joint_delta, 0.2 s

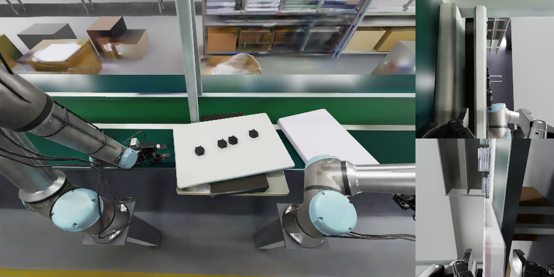R joints -20 -37 90 -52 -49 -271, 161 -848 21, 88 48 0, 1 -2 -100, 57. L joints 71 -76 151 -75 -208 270, 277 179 104, 15 -99 0, -1 0 100, 70. Camera -124 -23 744, 60 2 -80, 2 -100 -1

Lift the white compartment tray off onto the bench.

R492508485509492501499 L500500500500500500501
